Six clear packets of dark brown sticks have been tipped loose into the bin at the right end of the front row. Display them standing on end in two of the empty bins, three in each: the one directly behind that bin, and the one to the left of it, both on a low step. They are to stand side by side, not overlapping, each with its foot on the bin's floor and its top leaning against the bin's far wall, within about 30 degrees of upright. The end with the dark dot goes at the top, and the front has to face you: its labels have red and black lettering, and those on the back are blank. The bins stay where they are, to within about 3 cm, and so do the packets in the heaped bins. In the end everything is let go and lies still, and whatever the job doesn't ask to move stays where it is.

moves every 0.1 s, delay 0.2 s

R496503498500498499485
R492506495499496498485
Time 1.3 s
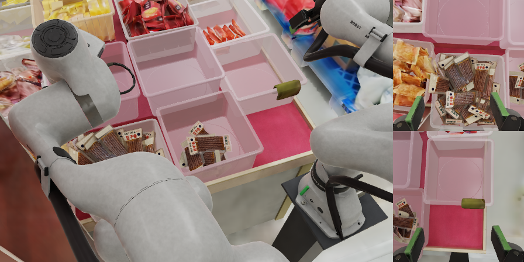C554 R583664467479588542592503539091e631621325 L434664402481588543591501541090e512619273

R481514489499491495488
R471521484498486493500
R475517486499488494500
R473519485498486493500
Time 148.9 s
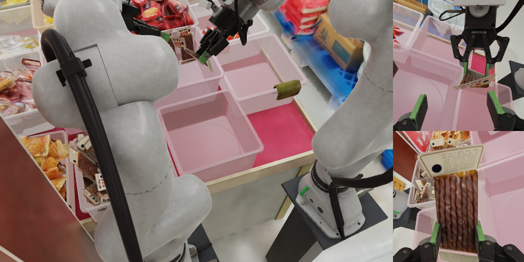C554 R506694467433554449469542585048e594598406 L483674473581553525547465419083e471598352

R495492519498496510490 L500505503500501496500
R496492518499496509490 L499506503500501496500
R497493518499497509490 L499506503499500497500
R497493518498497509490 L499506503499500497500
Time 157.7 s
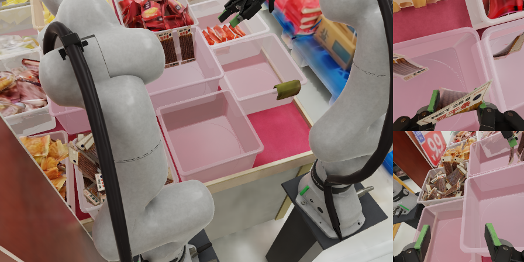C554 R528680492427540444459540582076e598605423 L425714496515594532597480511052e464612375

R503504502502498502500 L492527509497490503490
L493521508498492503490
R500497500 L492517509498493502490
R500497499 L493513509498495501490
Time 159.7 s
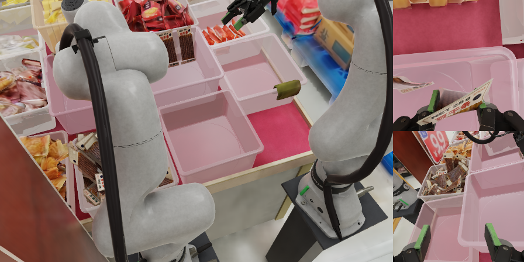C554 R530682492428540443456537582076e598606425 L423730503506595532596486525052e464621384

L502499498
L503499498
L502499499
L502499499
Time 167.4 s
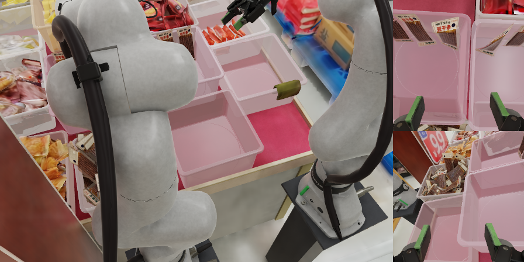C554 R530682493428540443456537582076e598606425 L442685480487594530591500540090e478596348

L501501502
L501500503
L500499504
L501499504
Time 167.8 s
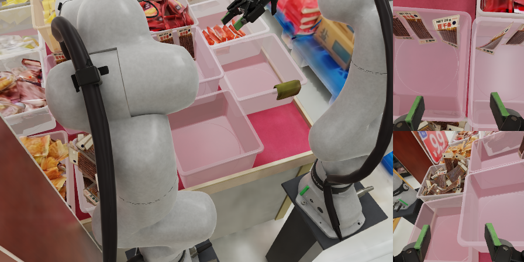C554 R530682493428540443456537582076e598606425 L443685479486594530591500541090e479596347

L500499504
L500499504
L500499504
L499499504
L499499503
L499500503
L499501502
L499502502
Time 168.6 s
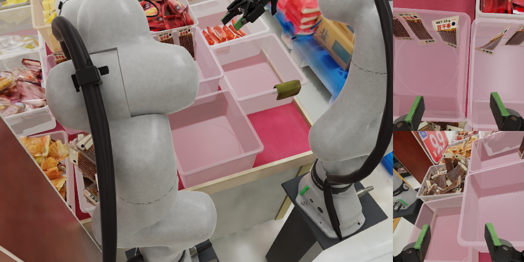C554 R530682493428540443456537582076e598606425 L443685480486594530591500541090e479596347

L499502501
hold
hold
hold
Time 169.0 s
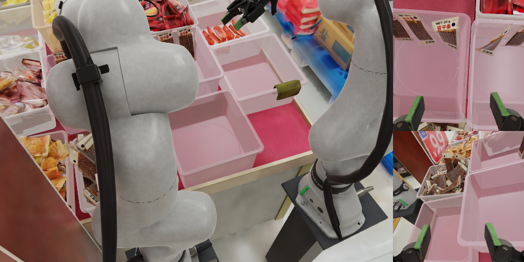C554 R530682493428540443456537582076e598606425 L443685480486594530591500541090e479596348

hold
hold
hold
hold
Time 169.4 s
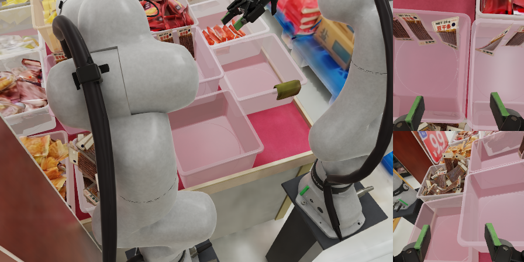C554 R530682493428540443456537582076e598606425 L443685480486594530591500541090e479596348

hold
hold
hold
hold
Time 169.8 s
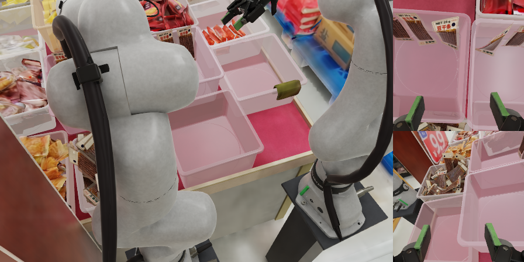C554 R530682493428540443456537582076e598606425 L443685480486594530591500541090e479596348

hold
hold
hold
hold
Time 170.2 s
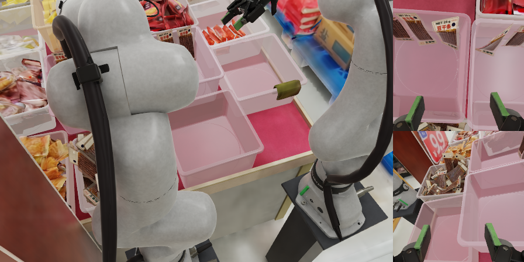C554 R530682493428540443456537582076e598606425 L442685480486594530591500541090e479596348

done
